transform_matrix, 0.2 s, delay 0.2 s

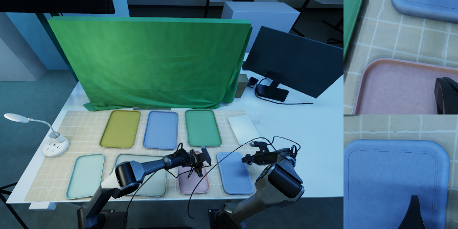R 279 -496 61, 29 23 -93, 5 -97 -23, 63. L 252 -219 60, 16 -54 -82, -97 -25 -3, 0. Camera -43 -36 870, 63 -2 -78, 0 -100 2
right matrix: 0.957 0.053 0.286 0.279 -0.015 -0.973 0.232 -0.496 0.290 -0.226 -0.930 0.061; gripper: 0.063
left matrix: 0.191 -0.968 0.163 0.252 -0.802 -0.250 -0.542 -0.219 0.565 -0.028 -0.824 0.060; gripper: 0.000

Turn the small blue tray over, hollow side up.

right matrix: 0.957 0.053 0.286 0.279 -0.015 -0.973 0.231 -0.496 0.290 -0.226 -0.930 0.061
left matrix: 0.201 -0.957 0.207 0.259 -0.719 -0.288 -0.632 -0.276 0.665 -0.022 -0.747 0.063
